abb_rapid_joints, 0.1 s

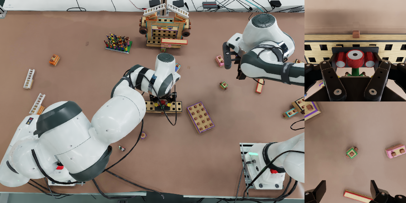R joints 40 -10 -14 -141 -15 126 -54, 410 -368 206, 0 -17 -99, 100 -2 0, 82. L joints 78 -42 -130 -109 -51 118 -25, 273 10 66, -25 0 -97, -1 -100 1, 69. Camera -49 58 1044, 33 1 -95, 1 -100 -1
T_ROB_R: MoveAbsJ [39.9,-10.4,-14.3,-141.1,-14.9,125.9,-53.7], vmax, fine, tool0;
T_ROB_R: g_MoveTo 82.3;
T_ROB_L: MoveAbsJ [78.0,-41.7,-129.8,-109.3,-50.8,117.9,-24.8], vmax, fine, tool0;
T_ROB_L: g_MoveTo 68.6;

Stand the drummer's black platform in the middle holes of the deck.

T_ROB_R: g_MoveTo 82.2;
T_ROB_L: MoveAbsJ [78.5,-42.8,-130.2,-108.4,-50.8,117.8,-24.9], vmax, fine, tool0;
T_ROB_L: g_MoveTo 28.6;
